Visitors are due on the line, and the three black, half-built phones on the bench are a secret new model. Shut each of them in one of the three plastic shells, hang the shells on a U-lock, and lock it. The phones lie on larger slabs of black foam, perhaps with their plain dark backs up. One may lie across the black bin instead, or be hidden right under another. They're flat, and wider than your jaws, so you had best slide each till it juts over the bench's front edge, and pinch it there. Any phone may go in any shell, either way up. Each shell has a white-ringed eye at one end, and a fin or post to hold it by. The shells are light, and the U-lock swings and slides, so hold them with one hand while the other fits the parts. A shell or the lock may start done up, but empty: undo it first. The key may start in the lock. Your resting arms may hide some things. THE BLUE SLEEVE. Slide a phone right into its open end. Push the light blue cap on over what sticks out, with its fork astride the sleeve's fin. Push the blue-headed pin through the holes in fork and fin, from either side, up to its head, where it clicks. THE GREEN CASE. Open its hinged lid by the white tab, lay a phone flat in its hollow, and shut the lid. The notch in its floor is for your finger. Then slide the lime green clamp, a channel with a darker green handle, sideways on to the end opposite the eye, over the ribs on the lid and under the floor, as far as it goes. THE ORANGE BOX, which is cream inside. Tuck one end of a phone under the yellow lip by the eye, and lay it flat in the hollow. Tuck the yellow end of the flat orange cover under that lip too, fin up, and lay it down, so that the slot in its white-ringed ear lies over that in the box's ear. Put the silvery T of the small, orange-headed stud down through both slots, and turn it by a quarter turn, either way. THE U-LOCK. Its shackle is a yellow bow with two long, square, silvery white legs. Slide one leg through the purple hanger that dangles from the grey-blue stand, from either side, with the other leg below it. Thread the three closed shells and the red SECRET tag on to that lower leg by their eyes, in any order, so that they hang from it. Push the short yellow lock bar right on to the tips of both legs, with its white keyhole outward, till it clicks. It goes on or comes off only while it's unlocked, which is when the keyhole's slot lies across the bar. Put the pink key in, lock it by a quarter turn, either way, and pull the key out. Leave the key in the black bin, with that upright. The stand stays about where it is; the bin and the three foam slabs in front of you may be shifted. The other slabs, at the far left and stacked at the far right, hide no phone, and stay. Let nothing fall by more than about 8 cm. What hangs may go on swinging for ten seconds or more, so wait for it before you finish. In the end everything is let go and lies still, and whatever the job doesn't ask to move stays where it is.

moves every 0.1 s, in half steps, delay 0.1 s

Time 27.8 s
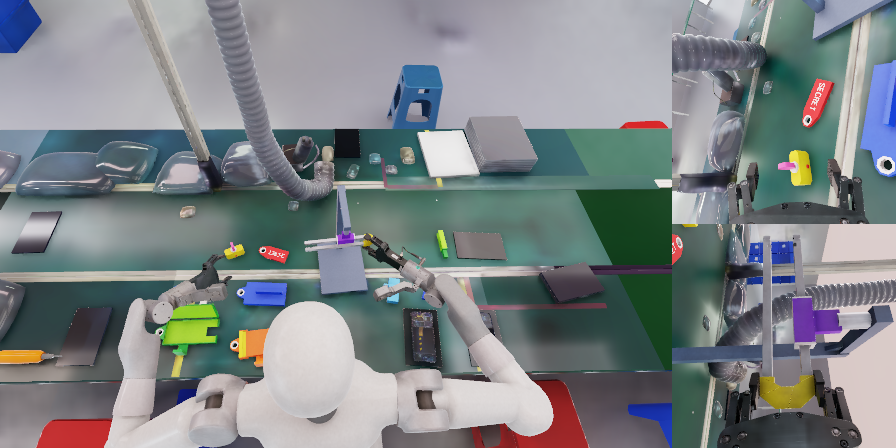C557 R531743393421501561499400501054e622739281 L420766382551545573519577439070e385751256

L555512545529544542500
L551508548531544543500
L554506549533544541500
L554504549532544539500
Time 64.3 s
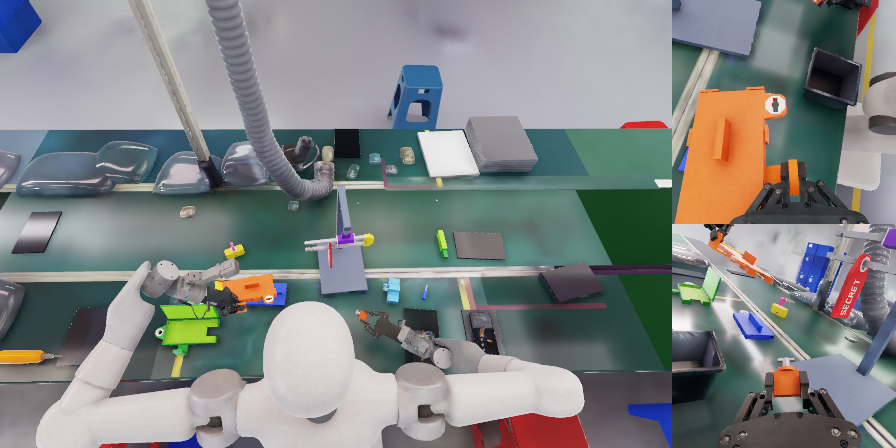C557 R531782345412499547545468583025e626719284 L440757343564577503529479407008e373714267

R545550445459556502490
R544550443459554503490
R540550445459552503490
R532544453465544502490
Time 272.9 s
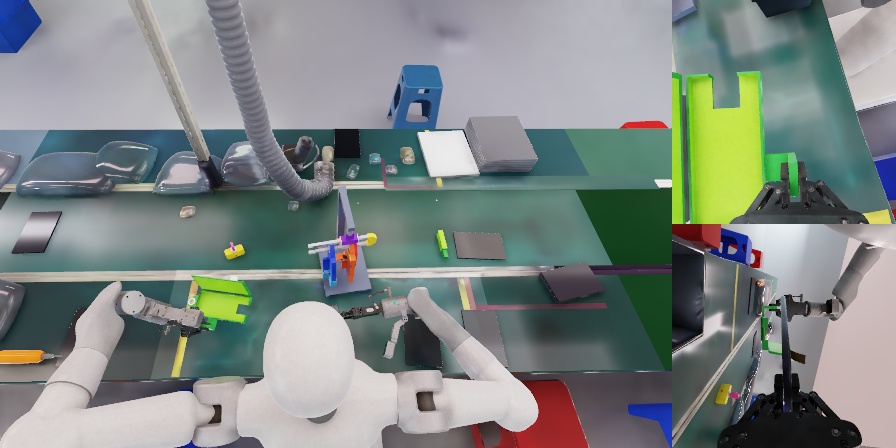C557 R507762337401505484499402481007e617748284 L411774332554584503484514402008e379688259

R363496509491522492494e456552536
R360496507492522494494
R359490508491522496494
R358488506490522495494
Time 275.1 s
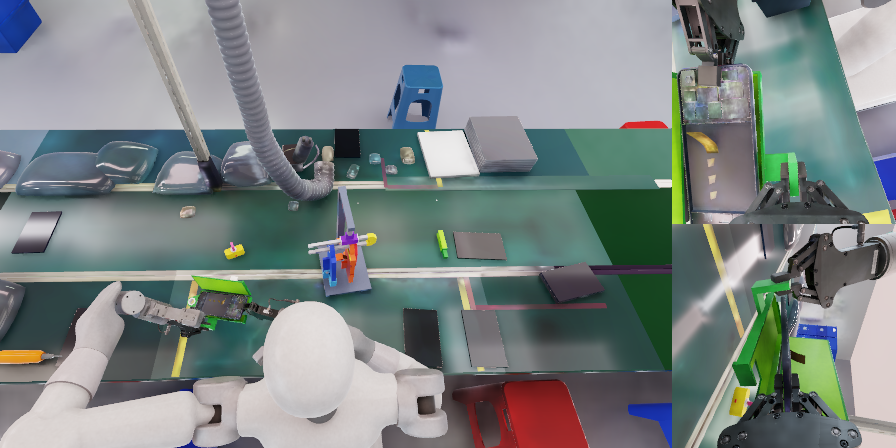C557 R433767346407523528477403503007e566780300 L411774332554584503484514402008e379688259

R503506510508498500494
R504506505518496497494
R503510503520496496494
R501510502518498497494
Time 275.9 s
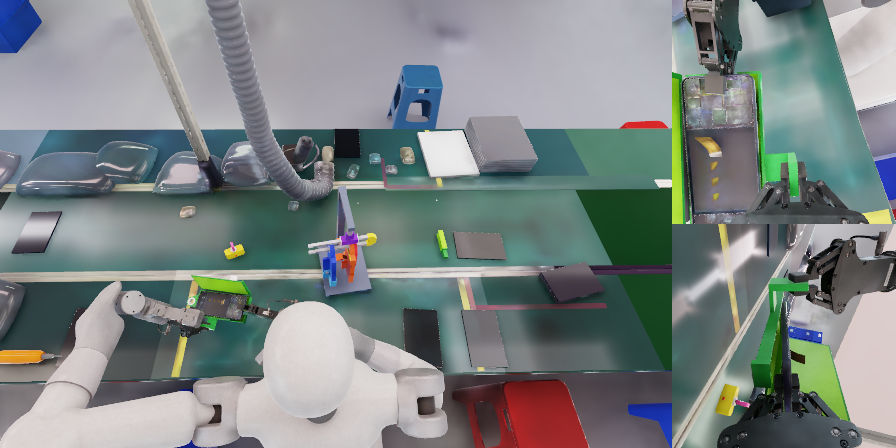C557 R432769347406520529476404489007e567779302 L411774332554584503484514402008e379688259

R505522503501500510494 L504500499
R505522503501500510494
R504516501
R502510501
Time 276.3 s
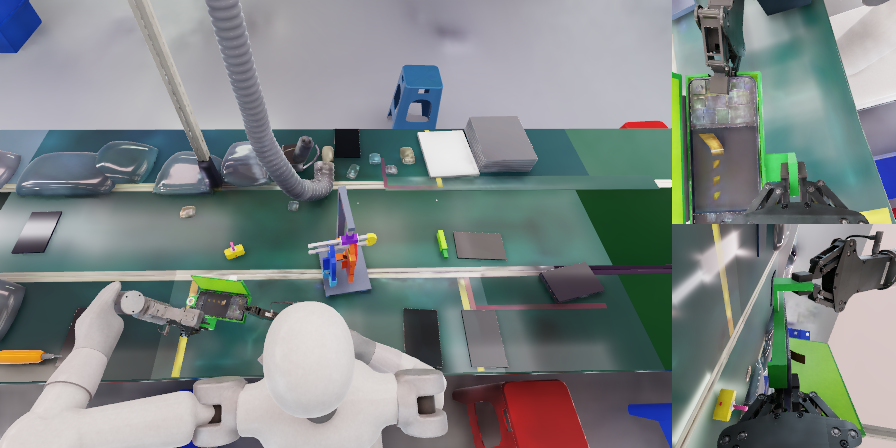C557 R432772347405511528485402487007e569780299 L410774332554584503484514402008e379688259

R502508501
R502506501
R501506502
R501506502
R501506502
R501506502
R501506502
R501504502
R502504499
R502504499
R501504502
R501504502
R500504500
R500504500
R501504502499500498514
R501504502499500498511
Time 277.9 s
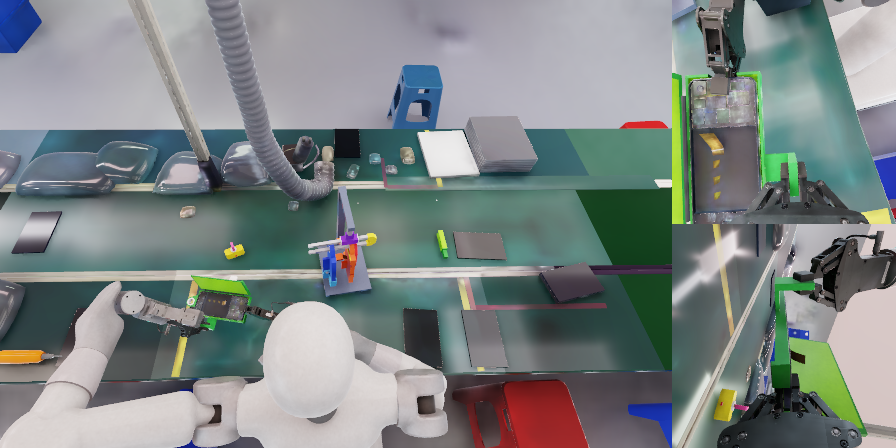C557 R432773347405511528485402487008e570780299 L411774332554584503484514402008e379688259

R500502500500500500508
L492500502
L492500502
L494500502
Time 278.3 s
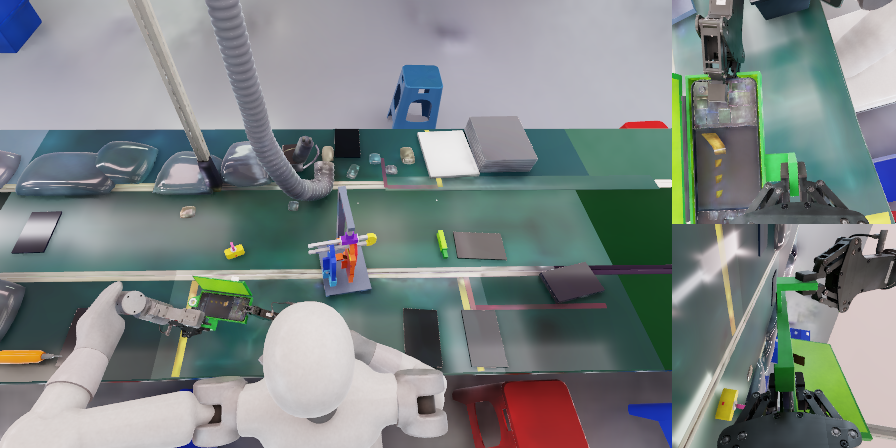C557 R432773347405511528485402487017e570780299 L411774332555584502483513402008e379688259

hold
hold
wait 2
R513498496
R527498492
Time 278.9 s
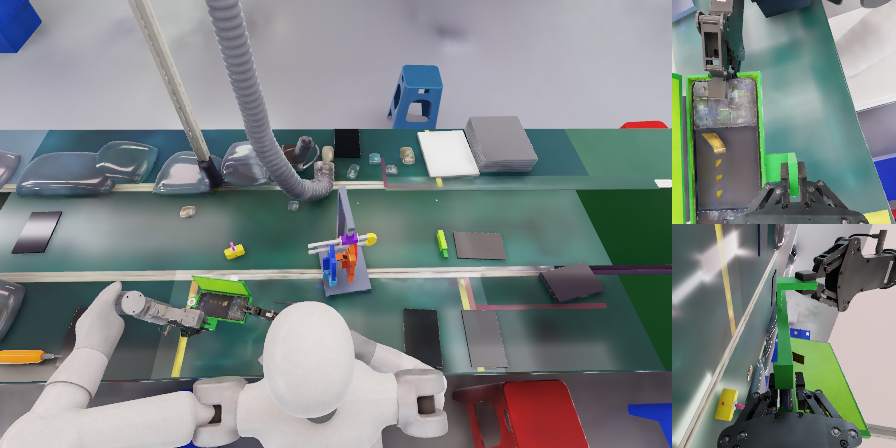C557 R433773347405511528485402487017e570780299 L411774332554584503484514402008e379688259

R539498491
R543496490
R532490501
R517486516
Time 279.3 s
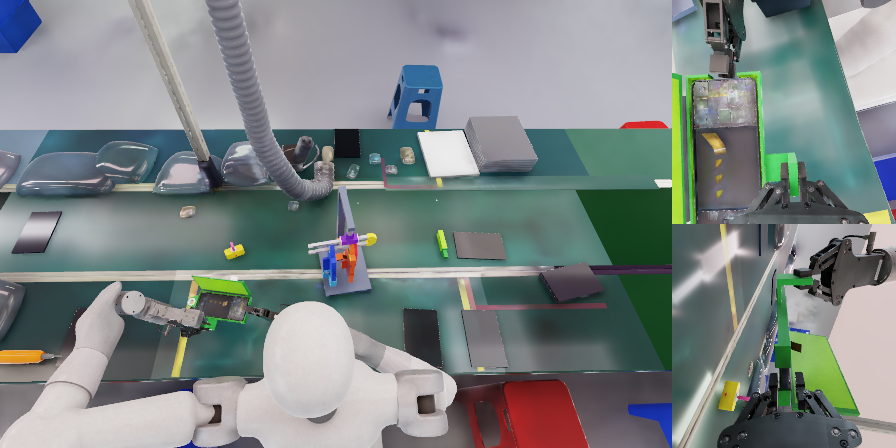C557 R440772346405511528485402487017e576779297 L411774332554584503484514402008e379688259

R508472541500500500490
R506462563502500499490
R504456572502500499487
R504456572502500499494
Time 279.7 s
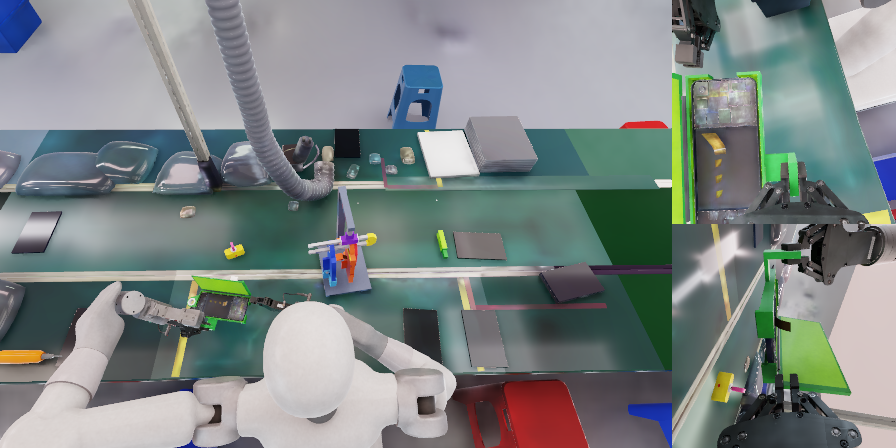C557 R441767354404511527485402488003e576777301 L411774332554584503484514402008e379688259

R502464556
R497476538
R481490522
R468498513
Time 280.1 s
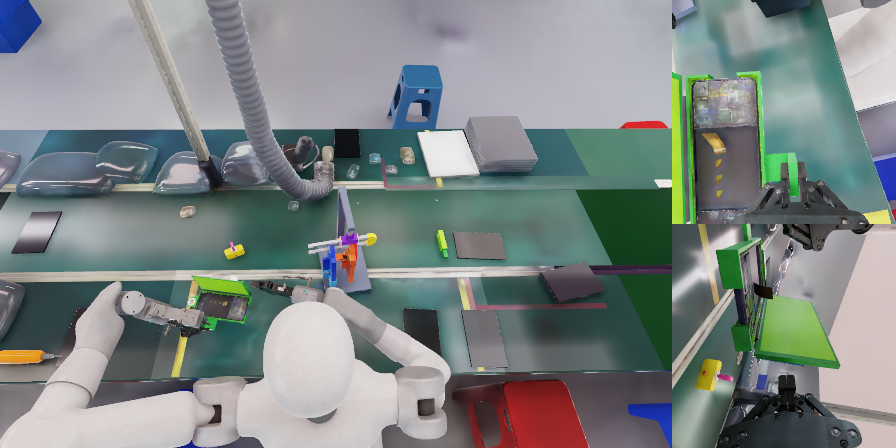C557 R441761364404511527485402487000e573775308 L411774332554584503484514402008e379688259

R472496498
R483492484
R489488468
R489486453
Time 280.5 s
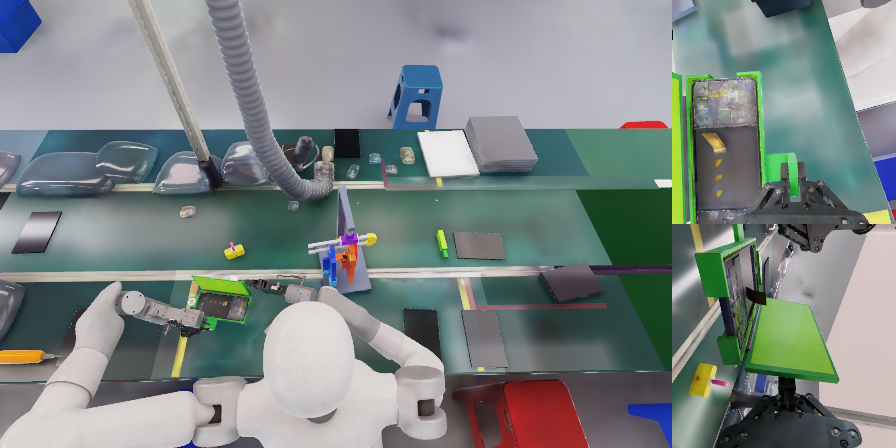C557 R436760363405511528485402487000e569775309 L411774332554584503484514402008e379688259

R488496445
R490504443
R493520448
R497532453
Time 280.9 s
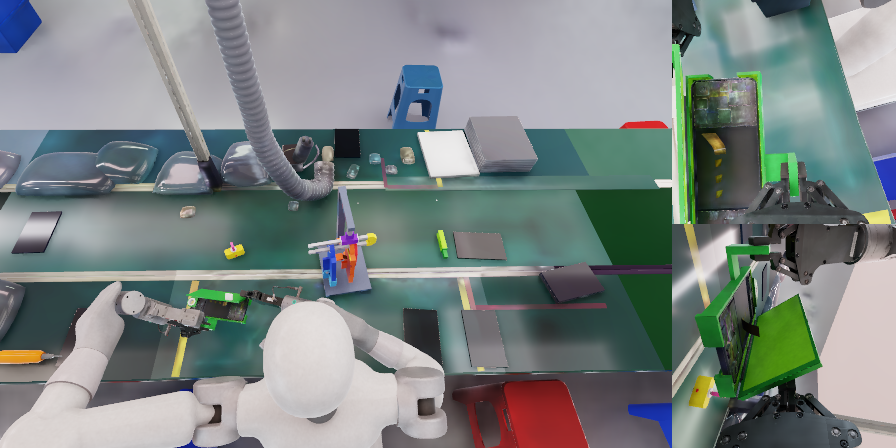C557 R434759353404511527485402486000e569777305 L411774332554584503484514402008e379688259

R501538466
R501538475
R502532487
R504528491
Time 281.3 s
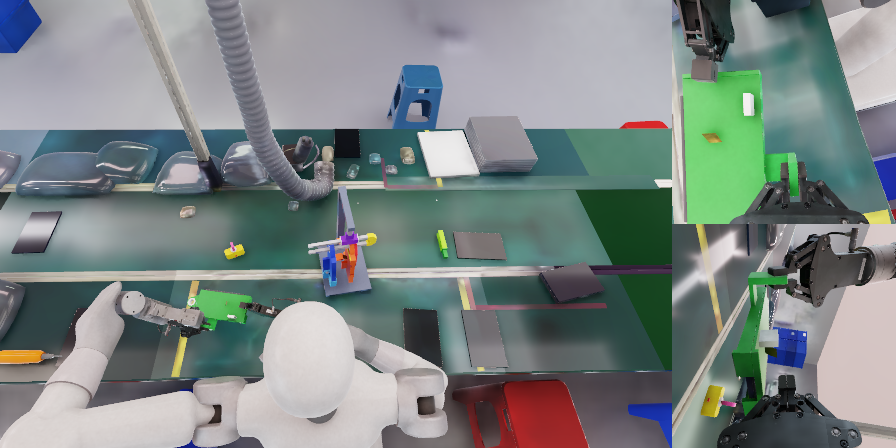C557 R434765347404511527485402486000e571779301 L411774332554584503484514402008e379688259

R503516497
R502508499
hold
hold
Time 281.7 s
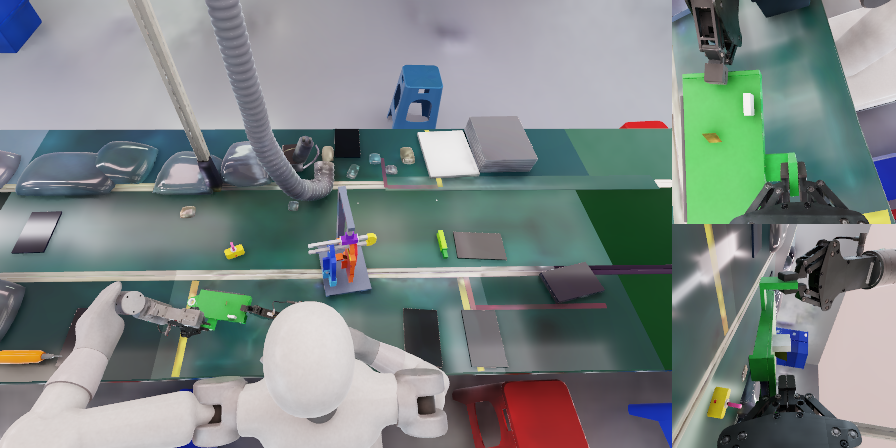C557 R434768346404511527485402487000e571779300 L411774332554584503484514402008e379688259

R513496496
R524488491
R537484491
R546484493
R562496507500498494514
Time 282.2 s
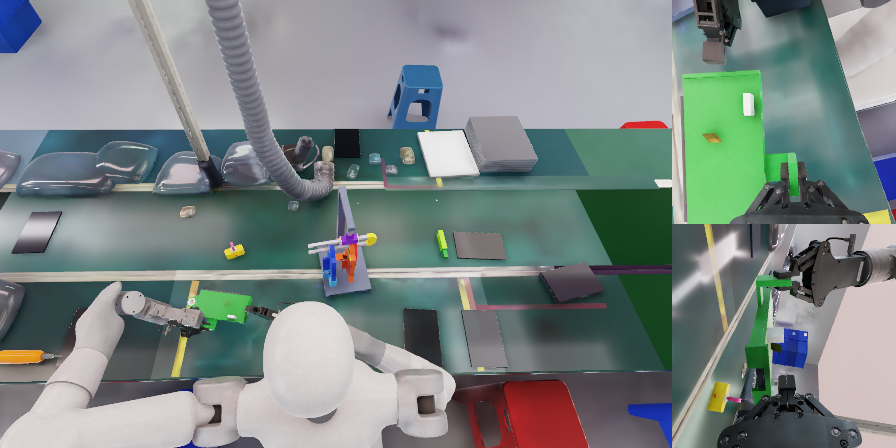C557 R440766344404511527485402487000e577778298 L411774332554584503484514402008e379688259

R572508519499496490507
R597514534502496487511 L507504502498492501493
R618518541502494485506 L511508503498486501493
R631520549504494484515 L526520503498470499493
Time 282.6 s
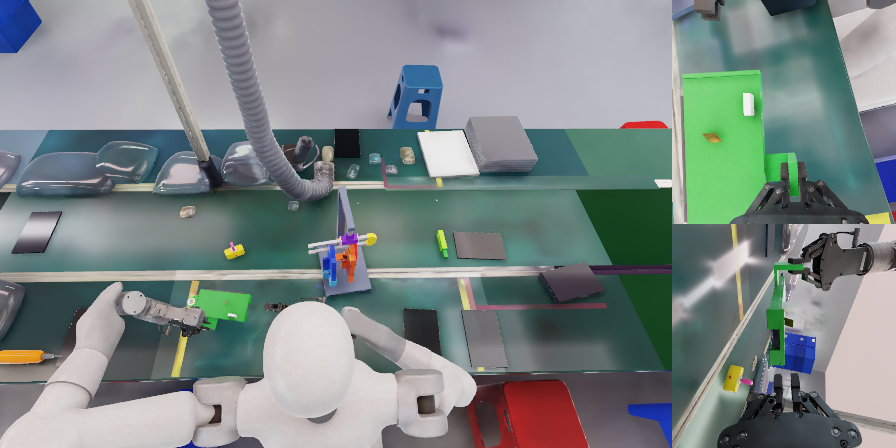C557 R453767347404517524480403487008e589773297 L411774333554584504486513402008e379688258

R633520551503492482511 L538528508495454497493
R635522550503492482516 L548534507493444496493
R635520555505494482511 L553538512493438496493e503504476
R636524552503494480511e549442484 L550542521489444499493e488532487
